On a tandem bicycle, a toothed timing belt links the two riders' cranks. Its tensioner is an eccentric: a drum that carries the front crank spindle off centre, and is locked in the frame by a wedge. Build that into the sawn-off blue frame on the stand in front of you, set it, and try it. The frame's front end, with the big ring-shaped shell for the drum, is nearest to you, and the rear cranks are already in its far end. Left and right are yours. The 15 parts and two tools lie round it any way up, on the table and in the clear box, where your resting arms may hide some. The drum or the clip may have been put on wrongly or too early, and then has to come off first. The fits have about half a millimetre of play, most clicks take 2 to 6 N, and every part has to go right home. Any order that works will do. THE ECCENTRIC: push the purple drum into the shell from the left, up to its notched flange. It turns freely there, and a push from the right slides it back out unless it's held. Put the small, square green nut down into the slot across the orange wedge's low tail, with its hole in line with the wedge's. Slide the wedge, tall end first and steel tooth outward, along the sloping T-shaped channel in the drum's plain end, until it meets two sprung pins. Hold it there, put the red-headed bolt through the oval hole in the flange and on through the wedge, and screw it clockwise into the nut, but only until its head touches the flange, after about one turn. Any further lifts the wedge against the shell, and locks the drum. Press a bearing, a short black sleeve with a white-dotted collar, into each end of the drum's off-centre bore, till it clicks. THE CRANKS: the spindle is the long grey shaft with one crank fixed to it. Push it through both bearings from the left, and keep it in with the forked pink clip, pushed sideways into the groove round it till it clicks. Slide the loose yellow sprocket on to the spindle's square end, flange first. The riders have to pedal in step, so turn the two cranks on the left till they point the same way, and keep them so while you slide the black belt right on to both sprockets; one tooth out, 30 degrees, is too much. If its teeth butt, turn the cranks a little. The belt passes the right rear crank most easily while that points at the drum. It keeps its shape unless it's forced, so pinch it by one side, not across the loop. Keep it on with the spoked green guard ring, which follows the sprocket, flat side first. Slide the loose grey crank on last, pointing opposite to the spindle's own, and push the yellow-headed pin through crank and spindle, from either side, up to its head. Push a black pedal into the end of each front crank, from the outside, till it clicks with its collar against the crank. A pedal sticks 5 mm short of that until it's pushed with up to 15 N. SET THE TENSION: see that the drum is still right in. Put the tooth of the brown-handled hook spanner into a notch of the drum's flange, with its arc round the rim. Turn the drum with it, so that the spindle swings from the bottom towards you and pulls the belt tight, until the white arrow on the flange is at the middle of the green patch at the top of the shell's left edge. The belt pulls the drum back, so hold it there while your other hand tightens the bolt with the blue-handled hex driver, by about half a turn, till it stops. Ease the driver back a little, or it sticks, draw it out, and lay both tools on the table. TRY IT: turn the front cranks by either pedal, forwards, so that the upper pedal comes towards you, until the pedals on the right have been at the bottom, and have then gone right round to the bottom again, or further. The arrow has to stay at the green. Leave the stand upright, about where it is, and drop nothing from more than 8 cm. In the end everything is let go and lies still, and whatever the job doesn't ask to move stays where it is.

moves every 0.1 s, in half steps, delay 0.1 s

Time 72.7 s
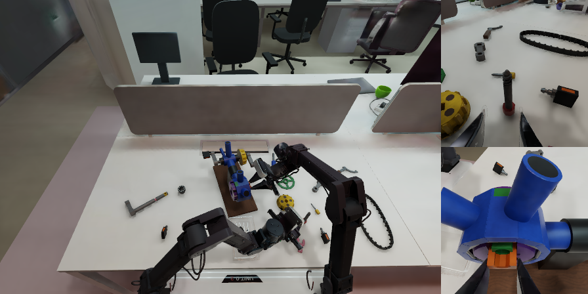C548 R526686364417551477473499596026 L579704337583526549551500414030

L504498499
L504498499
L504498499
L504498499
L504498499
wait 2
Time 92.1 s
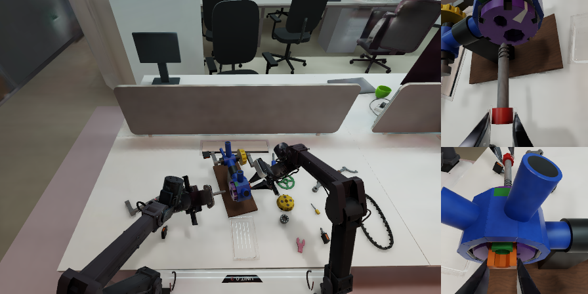C548 R526686364417551477473499596026 L486686353557563553521551417019

L523486507503504493490
L519486503503504493490
L512486502503502495490
L508486501503502495490
L508486501503502495490
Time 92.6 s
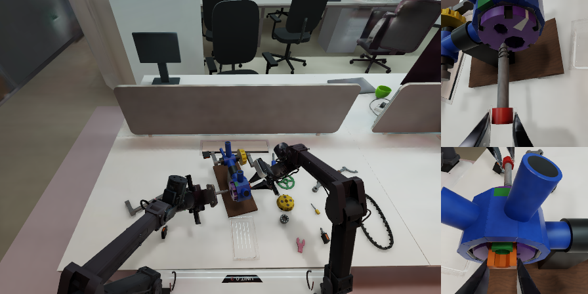C548 R526686364417551477473499596026 L488686354557563553522551417019

L508486501503504495490
L508486501503504495490
L508488501503504495490
L506492499
L504496499
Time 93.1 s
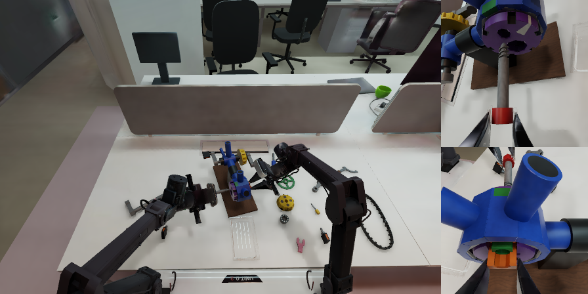C548 R526686364417551477473499596026 L489685354558561553522552417019

hold
hold
hold
L508500501502500502490
L514500502504500501490
L521500507
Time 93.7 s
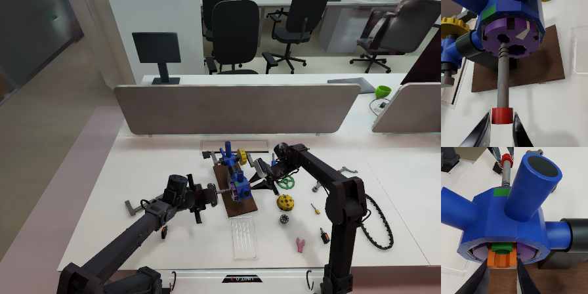C548 R526686364417551477473499596026 L490684354559560553521552417019

L522504511
L524504511
L530500510
L531500508
L529500508
